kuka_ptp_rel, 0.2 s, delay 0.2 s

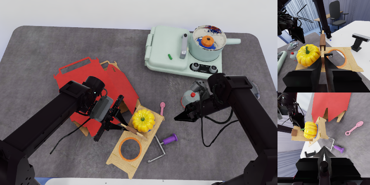R joints 3 92 76 -79 -50 -34, 261 -163 173, -12 76 -64, 49 -51 -71, 0. L joints -26 100 78 -63 67 99, 221 12 186, -39 -83 -39, -84 50 -22, 5. Camera 0 2 850, 48 -4 -88, -2 -100 3

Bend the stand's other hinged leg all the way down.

R: PTP_REL {A1 4.84, A2 -1.27, A3 4.73, A4 -0.48, A5 4.87, A6 6.46}
L: PTP_REL {A1 2.72, A2 -0.36, A3 -0.01, A4 6.08, A5 1.47, A6 -11.26}
L: GRIP(0.0)
